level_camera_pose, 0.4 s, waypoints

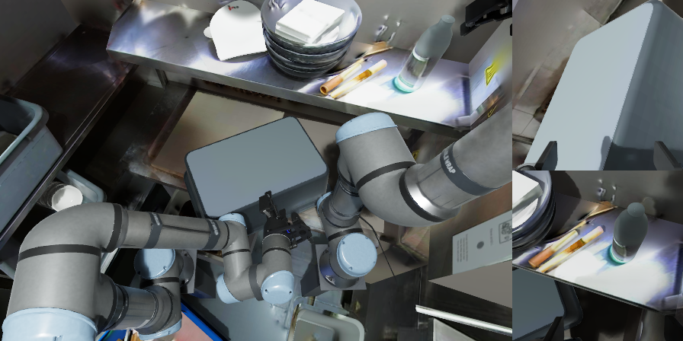R 412 328 463, -2 89 46, 100 2 0, 88. L 50 832 340, 3 44 90, 52 76 -39, 87. Camera 1067, -1 88 48, 100 1 0
R603582366498589546600502500088 L512708335503544590552576461087

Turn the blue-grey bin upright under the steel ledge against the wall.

L507741320507512599498599488088
